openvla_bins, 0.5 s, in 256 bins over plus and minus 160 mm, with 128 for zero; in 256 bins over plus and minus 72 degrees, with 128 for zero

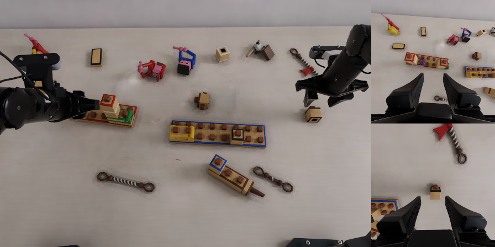R 350 -59 738, 0 46 89, 100 1 0, 57. L -241 -42 611, 9 -8 99, 100 0 -10, 46. Camera 698, 0 -47 -88

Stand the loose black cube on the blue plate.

127 133 132 127 128 128 147 128 128 128 128 128 128 120
